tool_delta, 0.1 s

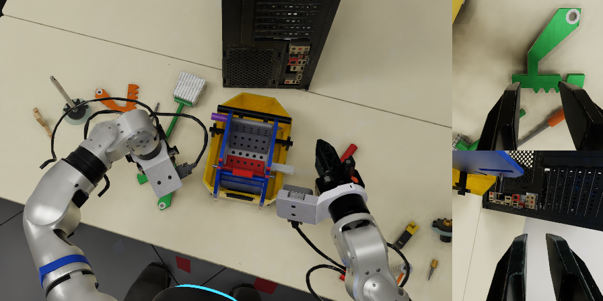R 143 680 234, -19 39 90, -12 -92 37, 16. L -125 889 267, 11 99 -8, -89 6 -45, 33. Camera 942, 0 95 32, 100 0 0

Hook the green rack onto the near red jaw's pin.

R476477513504500509499 L500495497501499501499
